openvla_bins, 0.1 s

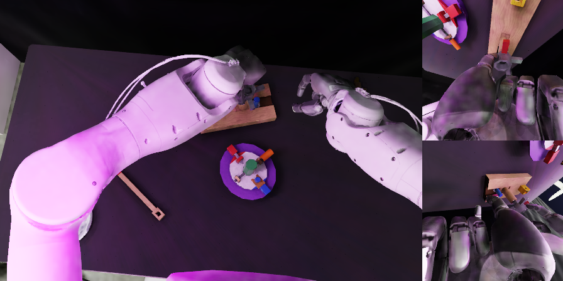R 218 -101 912, -34 19 92, -41 85 -33, 25, tips -46 -78 198, -43 -111 198, -24 -78 97, -4 -79 90, 16 -86 80. L 83 -122 878, -1 24 97, 43 -88 22, 35, tips -45 79 195, -45 125 196, -24 82 99, -5 83 92, 16 87 82. Camera 953, 0 -26 -97

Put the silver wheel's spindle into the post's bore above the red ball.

128 128 128 128 128 128 72 128 128 128 128 128 128 128 128 128 128 128 128 128 128 128 128 128 129 128 128 128 0 128 128 128 128 128 128 128 128 128 128 128 128 128 128 128
